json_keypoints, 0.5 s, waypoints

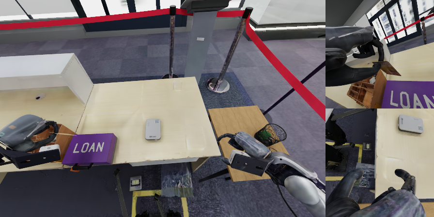R 359 -247 171, 12 58 -80, 98 4 17, 60, tips 73 74 133, 63 152 132, 38 110 68, 21 117 74, -1 120 70. L 422 372 231, 31 -9 -95, -92 20 -32, 0, tips 53 -126 118, 40 -131 130, 17 -116 74, -1 -125 83, -22 -128 77. Camera 227 -33 638, 58 1 -82, -3 -100 -3
{"right": {"points": [344.7, -316.8, 268.0, 319.1, -248.6, 164.5, 398.2, -245.2, 178.4], "thumb": [72.6, 74.2, 133.4], "index": [62.6, 152.1, 132.1], "middle": [37.6, 110.3, 68.4], "ring": [20.7, 116.8, 74.2], "little": [-0.8, 120.1, 69.9]}, "left": {"points": [384.5, 381.9, 344.4, 412.8, 373.7, 227.6, 431.3, 369.6, 234.1], "thumb": [53.5, -126.0, 118.1], "index": [39.9, -131.1, 130.0], "middle": [16.9, -115.5, 74.4], "ring": [-0.7, -124.6, 83.5], "little": [-22.3, -128.0, 77.3]}}

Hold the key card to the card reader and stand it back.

{"right": {"points": [344.5, -316.7, 267.8, 317.3, -248.5, 164.1, 399.6, -245.0, 178.6], "thumb": [72.6, 74.5, 133.4], "index": [62.5, 151.6, 132.1]}, "left": {"points": [416.4, 196.6, 304.9, 454.5, 176.4, 192.5, 470.9, 168.8, 201.2], "thumb": [53.5, -125.9, 118.1], "middle": [16.9, -115.6, 74.3]}}
